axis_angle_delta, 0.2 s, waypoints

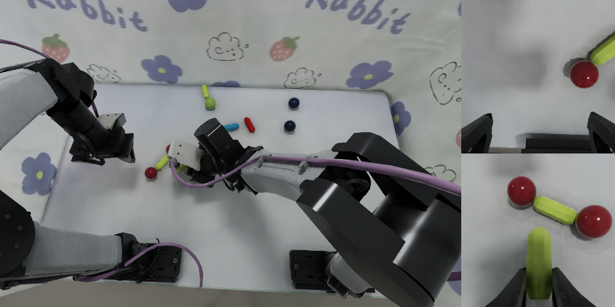R 229 142 49, 6 75 -65, 99 -11 -4, 18. L 230 308 102, -22 -3 -98, 10 -99 1, 74. Camera 79 3 606, 33 3 -94, 4 -100 -2

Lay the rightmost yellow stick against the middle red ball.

right position: -1.2 2.2 0.1; rotation: 0.64 -0.37 0.67 9.0; gripper: 0.3
left position: 0.0 0.0 0.0; rotation: -0.13 0.82 0.56 0.1; gripper: 7.3
